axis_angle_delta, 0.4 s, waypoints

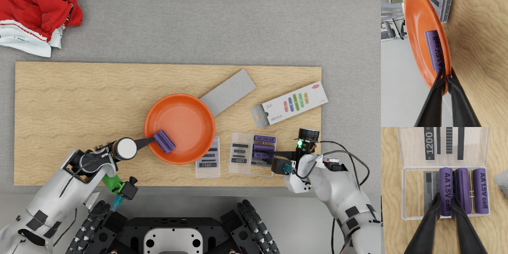R 230 -208 23, 13 65 -75, 99 -10 8, 13. L 251 62 73, 31 -77 -55, -23 50 -83, 4. Camera 287 7 830, 0 -4 -100, 4 -100 4

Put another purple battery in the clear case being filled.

right position: 0.3 0.0 0.1; rotation: 0.52 -0.47 0.72 0.5; gripper: 2.8
left position: 0.0 0.0 0.0; rotation: -0.42 -0.07 0.90 0.1; gripper: 0.0
